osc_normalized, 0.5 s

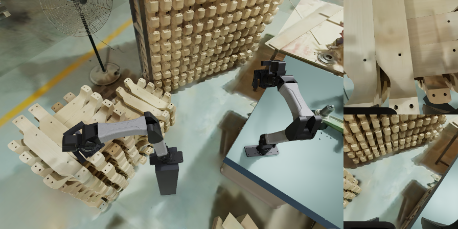R 332 -299 234, 74 -2 -67, -2 -100 1, 74. L -23 653 220, 32 42 -85, 70 -71 -10, 74. Camera -394 301 1109, 54 -5 -84, -9 -100 1

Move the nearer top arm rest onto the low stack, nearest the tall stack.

[0.000, 0.000, 0.000, 0.000, 0.000, 0.000, -1.00, -0.024, 0.036, 0.004, 0.012, -0.005, -0.011, -0.98]
